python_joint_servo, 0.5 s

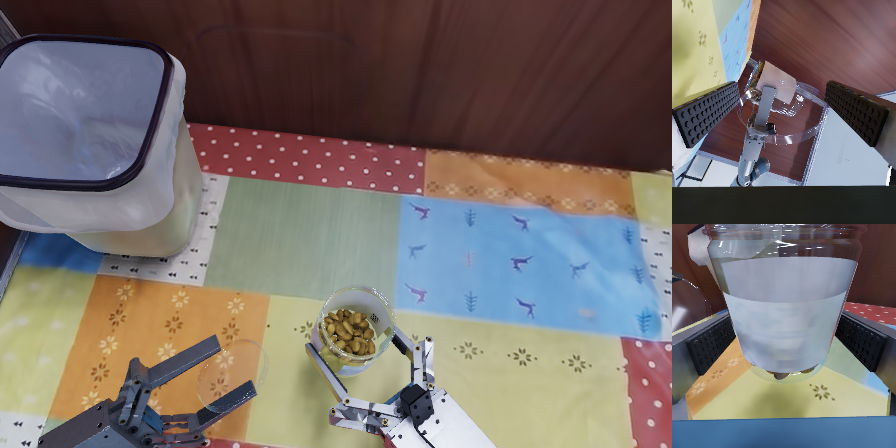R joints 115 -72 -143 -85 -19 16 59, 520 -11 142, 80 55 -23, 53 -83 -14, 83. L joints -88 -78 107 -69 -128 57 5, 477 110 153, 46 -88 9, 42 30 86, 86. Camera 389 9 721, 42 -4 -91, -5 -100 2
right.servo_j([2.002, -1.258, -2.495, -1.484, -0.325, 0.281, 1.031])
right.gripper.move(0.083)
left.servo_j([-1.538, -1.368, 1.873, -1.196, -2.227, 1.001, 0.093])
left.gripper.move(0.086)

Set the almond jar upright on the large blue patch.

right.servo_j([2.231, -1.208, -2.703, -1.469, -0.105, 0.193, 1.062])
right.gripper.move(0.078)
left.servo_j([-1.610, -1.266, 1.993, -1.227, -2.460, 1.102, -0.761])
left.gripper.move(0.080)
